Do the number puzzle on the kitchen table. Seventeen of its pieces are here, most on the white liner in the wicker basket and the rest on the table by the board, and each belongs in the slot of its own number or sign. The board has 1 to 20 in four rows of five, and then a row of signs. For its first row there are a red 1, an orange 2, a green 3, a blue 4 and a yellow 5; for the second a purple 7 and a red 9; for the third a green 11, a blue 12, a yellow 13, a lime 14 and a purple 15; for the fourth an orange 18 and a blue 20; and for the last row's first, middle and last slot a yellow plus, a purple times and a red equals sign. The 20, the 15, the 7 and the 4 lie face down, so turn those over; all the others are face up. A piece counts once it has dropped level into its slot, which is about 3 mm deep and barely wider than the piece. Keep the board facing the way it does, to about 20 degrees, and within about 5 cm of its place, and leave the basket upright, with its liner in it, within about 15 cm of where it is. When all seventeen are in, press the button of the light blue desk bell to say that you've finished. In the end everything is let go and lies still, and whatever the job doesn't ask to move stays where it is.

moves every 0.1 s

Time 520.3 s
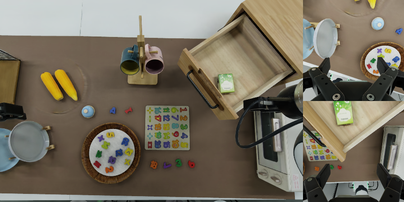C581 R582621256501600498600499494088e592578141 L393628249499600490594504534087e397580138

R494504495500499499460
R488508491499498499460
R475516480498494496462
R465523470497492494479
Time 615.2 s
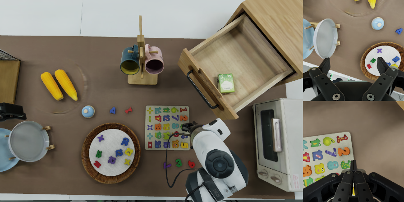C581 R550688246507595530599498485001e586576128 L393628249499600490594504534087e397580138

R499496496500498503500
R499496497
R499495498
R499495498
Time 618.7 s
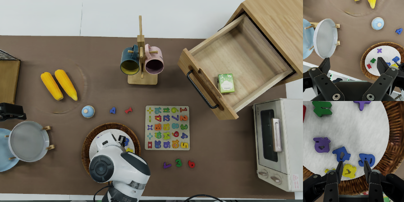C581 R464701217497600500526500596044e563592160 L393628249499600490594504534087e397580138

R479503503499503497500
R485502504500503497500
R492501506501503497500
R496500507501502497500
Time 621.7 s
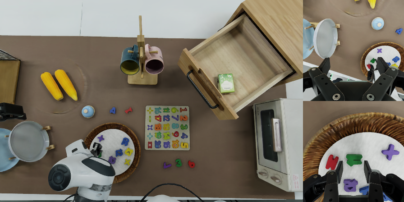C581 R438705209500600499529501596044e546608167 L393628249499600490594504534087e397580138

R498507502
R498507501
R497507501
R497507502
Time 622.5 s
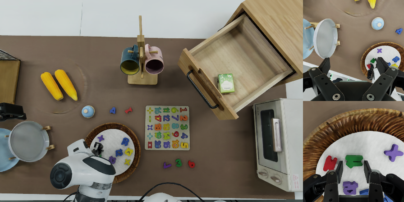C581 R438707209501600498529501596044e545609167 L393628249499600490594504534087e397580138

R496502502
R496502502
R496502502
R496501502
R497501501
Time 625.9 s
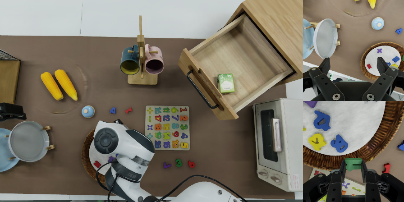C581 R474698237501600500449500586033e567596170 L393628249499600490594504534087e397580138

R556500521499454500490
R558501524500449501490
R564502531500446501490
R569503537500448501490
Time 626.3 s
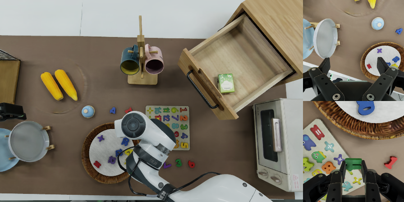C581 R489699245501600500418501557033e575594171 L393628249499600490594504534087e397580138

R565503536500454501490
R558503533501460500490
R549504528502467500490
R541504525502473500490
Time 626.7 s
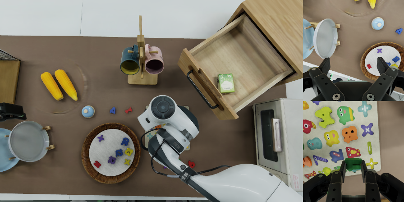C581 R510701256501600499402501520033e584593173 L393628249499600490594504534087e397580138

R532507520501479501490
R526509517501484501490
R515513511501489501490
R506516507501493501490
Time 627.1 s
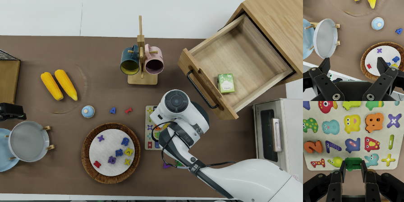C581 R521705262501600500400501504033e589594174 L393628249499600490594504534087e397580138

R500515503500495501490
R497512502500496501490
R498508503501497501490
R498505504501497501490
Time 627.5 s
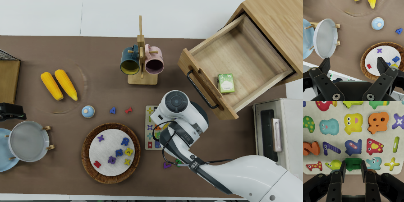C581 R521708262501600499400501502033e589595176 L393628249499600490594504534087e397580138

R499503503501497501490
R499501503
R499501503
R499500504
R499500504
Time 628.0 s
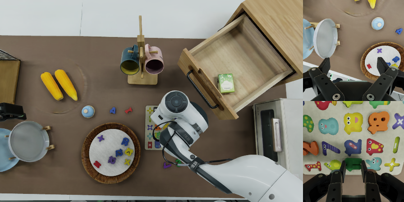C581 R521709262500600500400500501033e589595176 L393628249499600490594504534087e397580138

R499500503
R500500502
hold
hold
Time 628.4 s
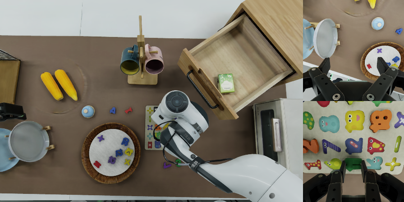C581 R521709263500600500400500500033e589596176 L393628249499600490594504534087e397580138

hold
hold
hold
hold
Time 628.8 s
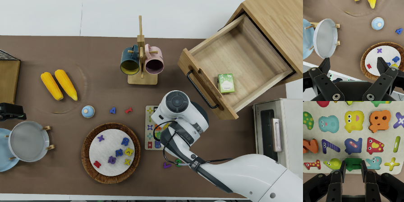C581 R521709263500600500400500499033e590596176 L393628249499600490594504534087e397580138

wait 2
R500502503500502500490
R501503506500503500490
R500503506500504500490
R500503506500503500490
R500503506500503499490
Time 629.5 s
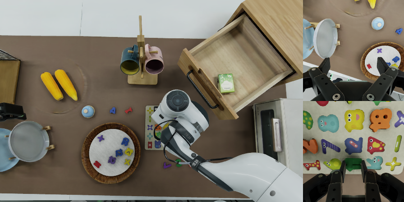C581 R521710263499600500400499500033e590596177 L393628249499600490594504534087e397580138

R500502505
R500502505500503499490
R500501505500503499490
R500501504
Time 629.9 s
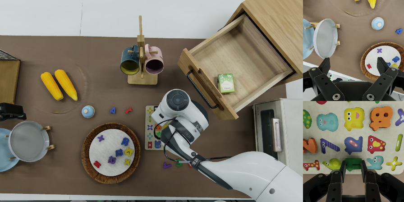C581 R521710263499600499400499501033e590597178 L393628249499600490594504534087e397580138

R500500504
R500500504
R500500504
R499501502
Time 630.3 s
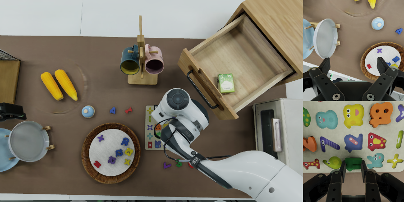C581 R521710265499600500400499503033e590597178 L393628249499600490594504534087e397580138

hold
hold
R501500500
hold
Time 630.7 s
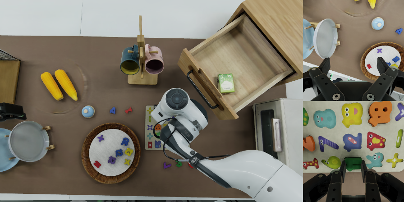C581 R521711265500600500400500503033e589598178 L393628249499600490594504534087e397580138

hold
hold
hold
R500500499500500500514
